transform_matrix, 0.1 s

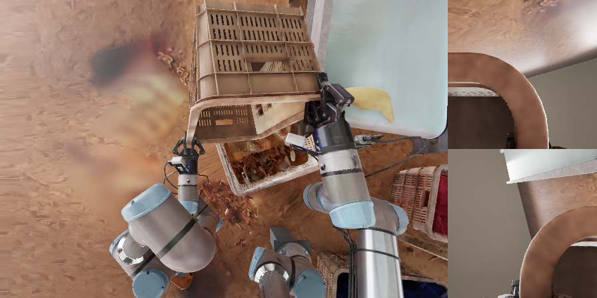R 619 -235 835, 99 11 -13, -16 26 -95, 24. L 566 158 485, 99 1 -12, 2 96 27, 24. Camera 421 -38 1290, 10 6 -99, -2 -100 -6
right matrix: 0.073 -0.155 0.985 0.619 -0.959 0.262 0.112 -0.235 -0.275 -0.953 -0.130 0.835; gripper: 0.024
left matrix: -0.116 0.023 0.993 0.566 0.273 0.962 0.009 0.158 -0.955 0.272 -0.118 0.485; gripper: 0.024

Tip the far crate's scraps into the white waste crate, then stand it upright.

right matrix: 0.076 -0.178 0.981 0.629 -0.958 0.259 0.121 -0.233 -0.276 -0.949 -0.151 0.830; gripper: 0.000
left matrix: -0.140 0.019 0.990 0.566 0.277 0.961 0.021 0.160 -0.951 0.277 -0.140 0.484; gripper: 0.000
